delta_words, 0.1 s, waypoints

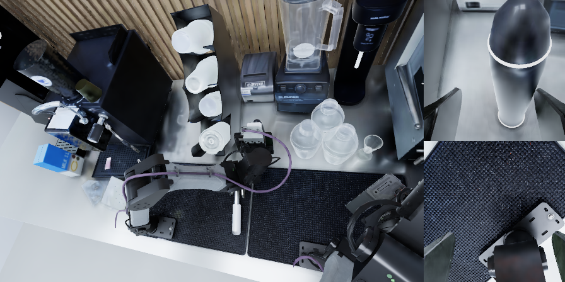R 183 574 54, 41 83 37, 57 8 -82, 87. L -75 728 371, 12 20 97, 99 4 -13, 66. Camera 810, -28 85 44, 95 32 0

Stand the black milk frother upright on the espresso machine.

R right 0 tipaway 0 L right 14 up 9 away 6 cw 2 tipright 2 close 1
